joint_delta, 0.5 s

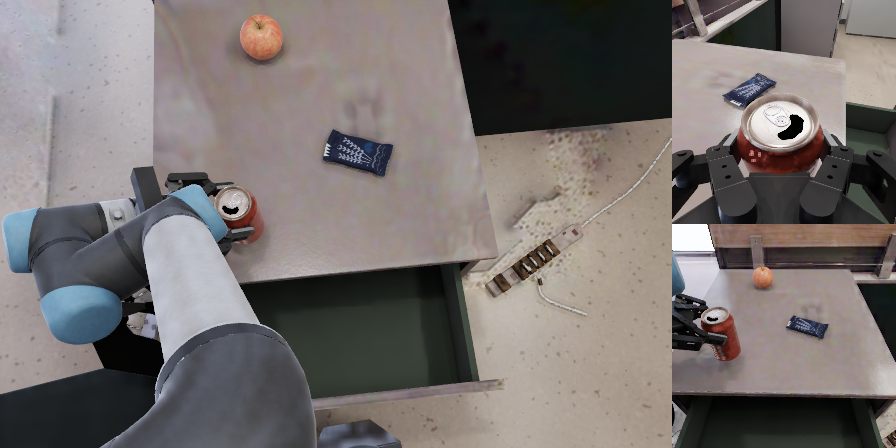R joints -155 -71 117 -115 -148 115, 442 123 122, 18 -85 -49, -98 -20 0, 63. Camera 154 18 889, 30 -5 -95, -16 -99 0

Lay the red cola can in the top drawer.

R435469522511549435499
